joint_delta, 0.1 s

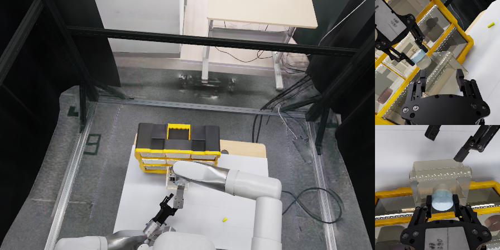R joints 91 6 -108 -84 -10 -14 64, 396 69 161, 12 10 -99, -8 99 10, 33. L joints -14 47 92 -93 15 -9 62, 315 79 112, 85 -52 10, -32 -65 -70, 49. Camera 56 15 1346, 48 3 -87, 10 -99 2

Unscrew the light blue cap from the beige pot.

R498621495347440564423467 L509493504486502495508501
